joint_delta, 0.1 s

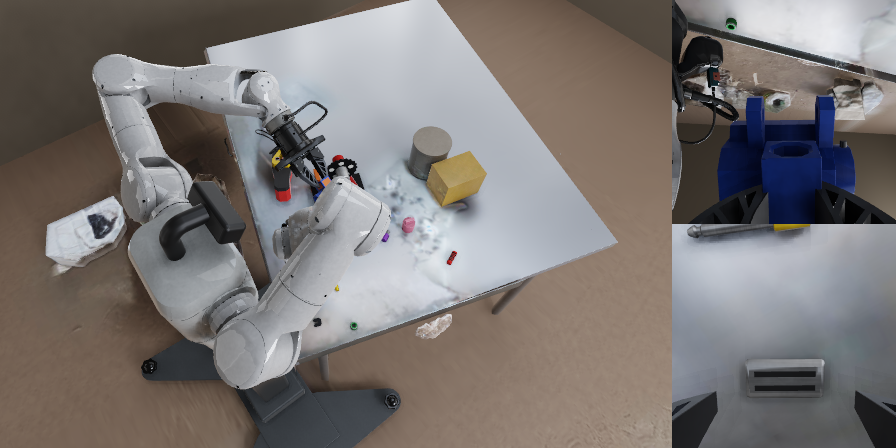R joints 37 -97 -51 -127 -125 -19 -19, 196 -6 54, -1 1 -100, -49 -87 0, 74. L joints -56 -16 57 -118 101 -14 49, 341 87 316, 8 -86 -50, 99 11 -4, 25. Camera -6 -449 1199, 30 41 -86, 81 -59 0

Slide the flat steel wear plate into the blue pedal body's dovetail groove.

R498497498502500498502501 L500500500500500500500475
